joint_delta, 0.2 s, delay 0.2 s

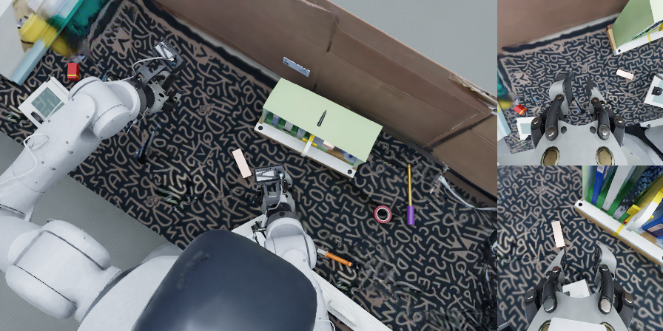R joints -82 -74 44 -110 -81 8 48, 358 54 89, 58 51 -64, 66 -75 0, 49. L joints 98 -43 -106 -125 37 1 -68, 398 346 218, 60 -16 -79, -26 -97 0, 21. Camera 185 14 1272, 14 9 -99, 53 -85 0

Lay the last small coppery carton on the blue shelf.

R509518476532522432461501 L500500500500500500500501
